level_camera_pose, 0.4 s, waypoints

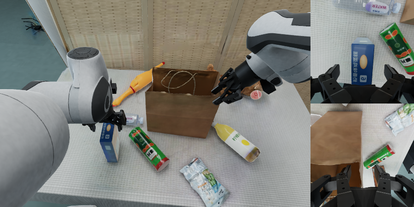R 236 490 441, -50 86 4, -13 -3 -99, 45. L -159 586 354, -1 100 -1, 100 1 4, 85. Camera 789, 2 78 63, 100 -3 0
R559623360450586504487497401045 L460647339499600499600501504085

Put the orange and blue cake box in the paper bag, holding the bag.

R556627362450586504488498401045 L461651338500600500600500500085
